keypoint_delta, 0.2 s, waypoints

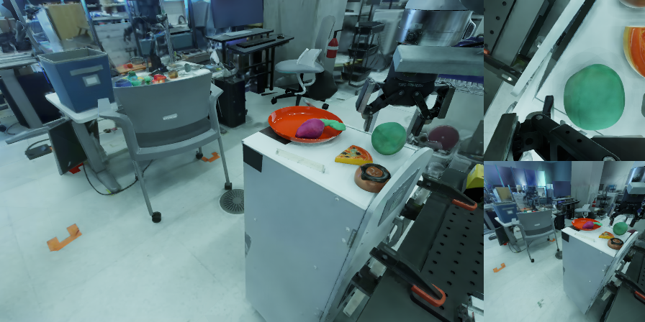R 300 245 431, 0 100 0, -97 0 24, 88. Camera 687, -1 59 81, 100 2 0

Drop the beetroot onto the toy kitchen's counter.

R462451516511492479519508502
